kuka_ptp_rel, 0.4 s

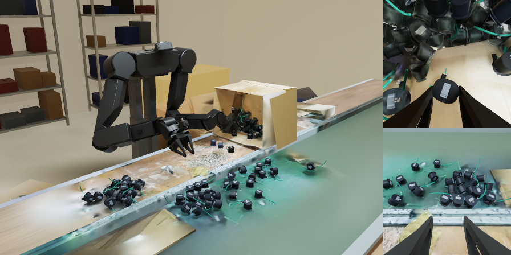R joints -19 26 44 -111 -15 -47 56, 466 -165 126, 85 0 -53, 0 -100 1, 42. L joints -1 11 8 105 -38 66 -75, 274 345 35, 13 69 -71, 98 -18 0, 34. Camera 1408 -997 700, -70 63 -34, 67 74 0

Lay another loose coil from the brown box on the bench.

R: GRIP(42.2)
L: PTP_REL {A1 -1.03, A2 -0.49, A3 -0.70, A4 3.27, A5 -0.64, A6 -3.82, A7 -2.03}
L: GRIP(0.0)
